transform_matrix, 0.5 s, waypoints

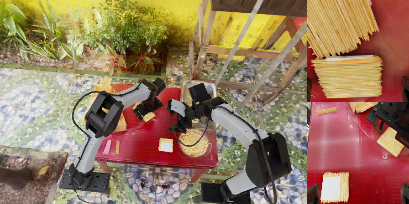R 270 -50 146, -2 69 -72, 100 -4 -7, 86. L 359 64 18, 2 0 -100, 66 -75 1, 98. Camera -94 17 919, 50 2 -86, 8 -100 2
right matrix: 0.080 0.996 -0.025 0.270 0.720 -0.041 0.693 -0.050 0.690 -0.073 -0.721 0.146; gripper: 0.086
left matrix: 0.749 0.663 0.018 0.359 0.663 -0.749 -0.001 0.064 0.013 0.013 -1.000 0.018; gripper: 0.098

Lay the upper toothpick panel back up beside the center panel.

right matrix: 0.080 0.996 -0.025 0.270 0.719 -0.040 0.694 -0.050 0.690 -0.074 -0.720 0.146; gripper: 0.087
left matrix: 0.743 0.670 0.004 0.356 0.670 -0.743 -0.003 0.066 0.001 0.005 -1.000 0.005; gripper: 0.088
